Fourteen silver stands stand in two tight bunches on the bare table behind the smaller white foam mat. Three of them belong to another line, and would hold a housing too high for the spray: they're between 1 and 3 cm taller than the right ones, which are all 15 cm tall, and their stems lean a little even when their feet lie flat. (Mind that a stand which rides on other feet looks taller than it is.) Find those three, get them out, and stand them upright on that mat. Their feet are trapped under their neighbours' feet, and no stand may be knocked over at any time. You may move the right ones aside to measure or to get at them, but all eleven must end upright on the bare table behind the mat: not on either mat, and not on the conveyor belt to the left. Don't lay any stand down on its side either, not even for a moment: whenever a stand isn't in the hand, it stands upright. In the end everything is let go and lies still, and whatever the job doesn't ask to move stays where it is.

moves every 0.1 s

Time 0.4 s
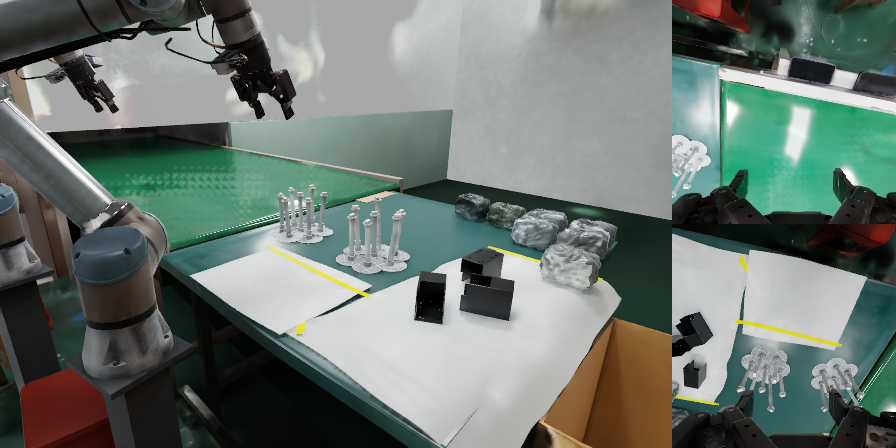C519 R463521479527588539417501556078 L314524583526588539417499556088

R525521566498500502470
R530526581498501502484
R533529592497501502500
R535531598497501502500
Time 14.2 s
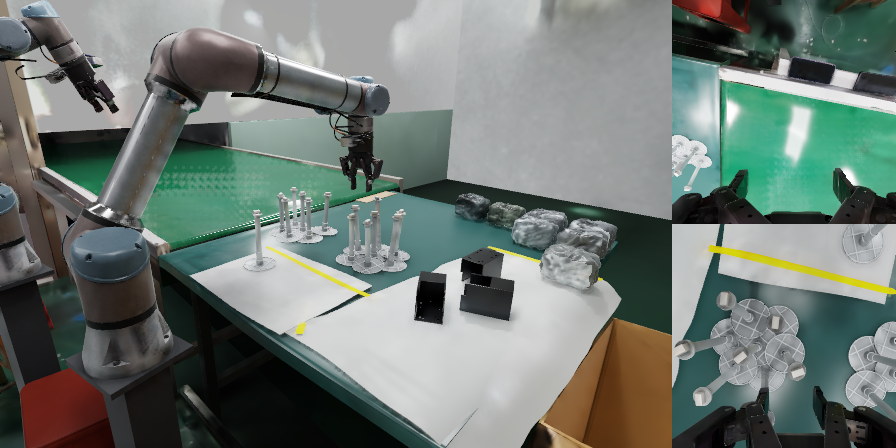C519 R519579549502600504418500557048 L314524583526588539417499556088

R559503520494500504500
R538503513496500502500
R522502507
R512502504
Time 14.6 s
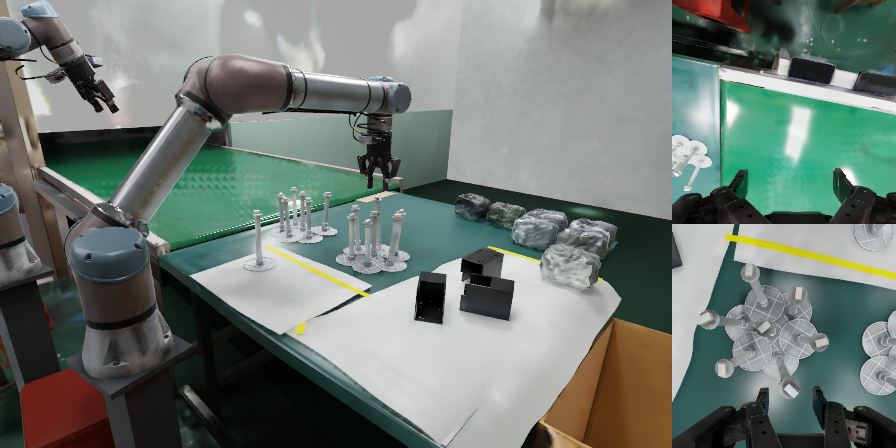C519 R530579553500600500418500557048 L314524583526588539417499556088

R506501502
R503501501
R502501500
hold
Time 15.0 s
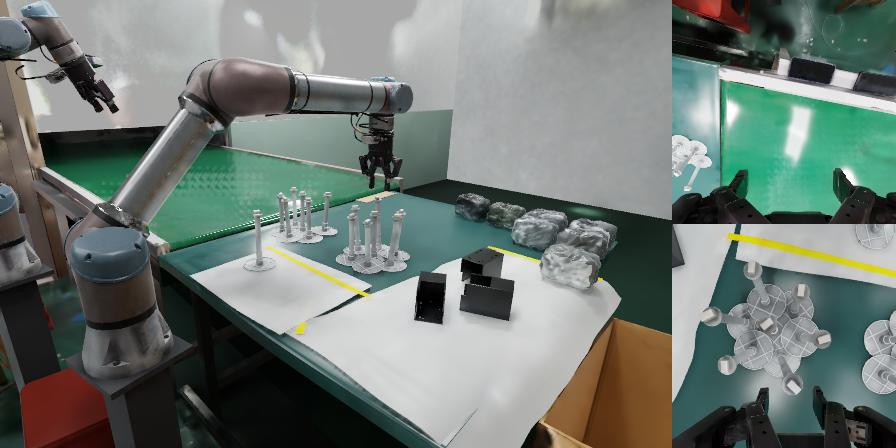C519 R531579554500600500418500557048 L314524583526588539417499556088

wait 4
R498506500
R497511500
R497523500
R496531500
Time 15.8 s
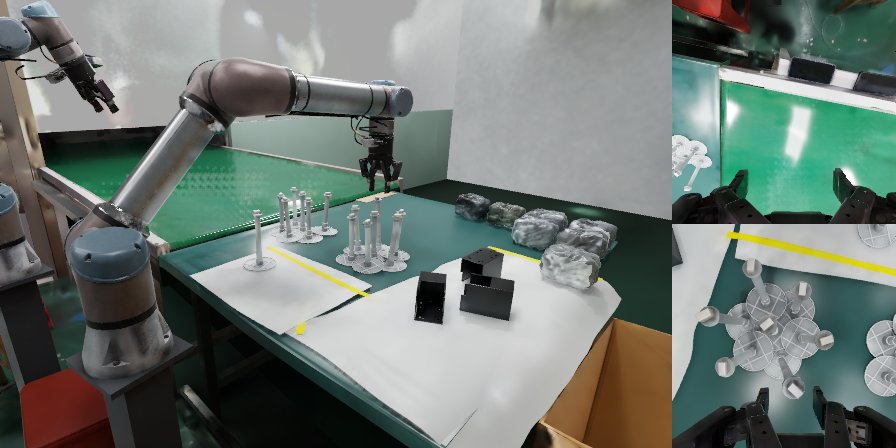C519 R531581553500600499418500557048 L314524583526588539417499556088

R497532501
R497531501
R498523501
R498516501
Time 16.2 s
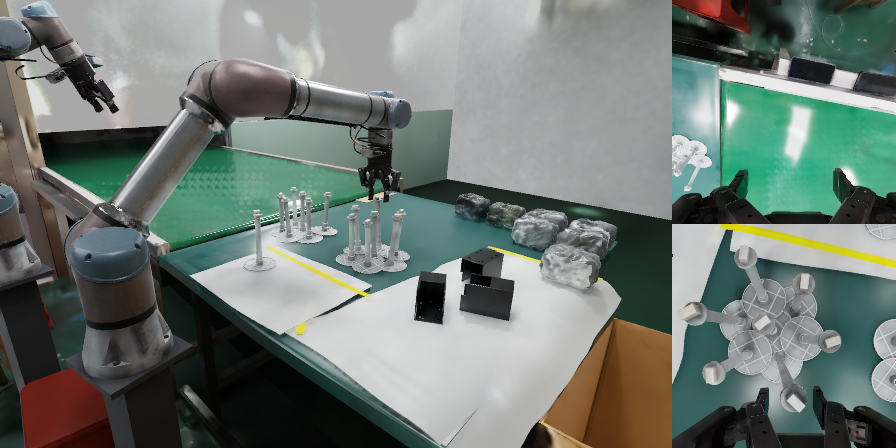C519 R531589553500600499418500557048 L314524583526588539417499556088

R499509501
R499505501
R499502501
hold
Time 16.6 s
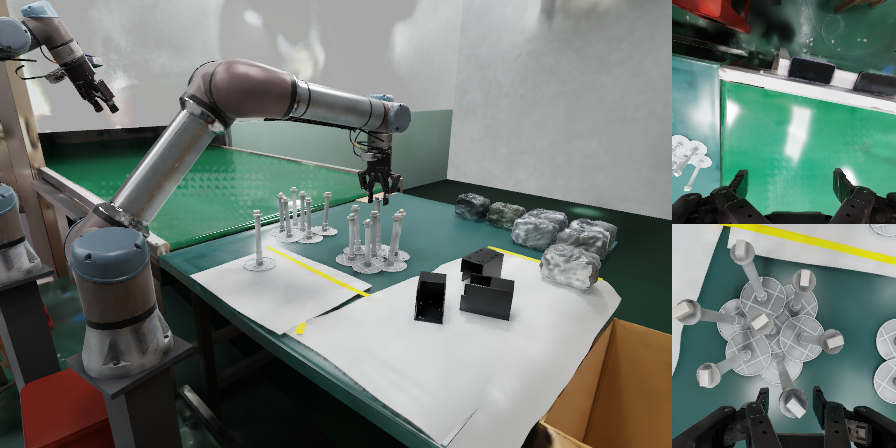C519 R530591553500600499418500557048 L314524583526588539417499556088

hold
hold
hold
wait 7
R500500500500500500460
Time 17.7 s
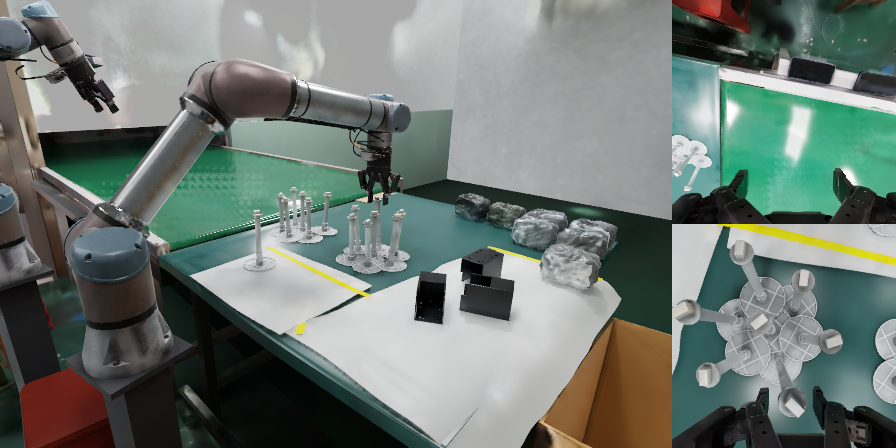C519 R530591554500600499418500557048 L314524583526588539417499556088

R500500500500500500460
R500500500500500500460
hold
R502499505502500500461
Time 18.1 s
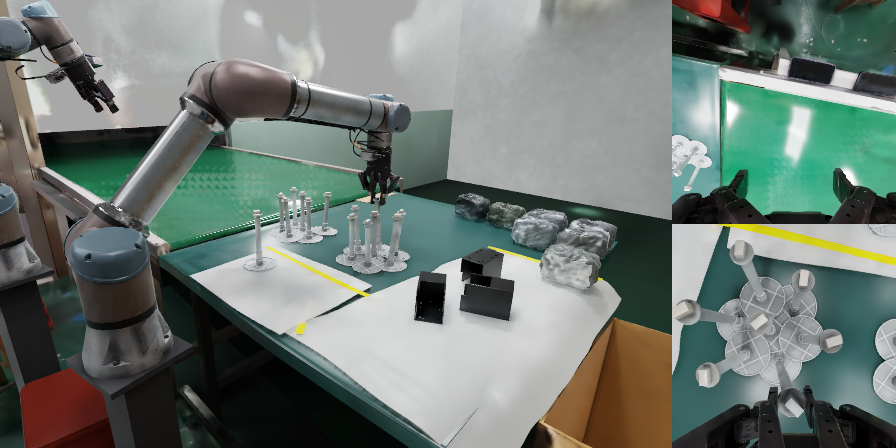C519 R530591554500600499418500557029 L314524583526588539417499556088

R504498510504500499472
R508498521504500499472
R511499531503500499472
R513500538
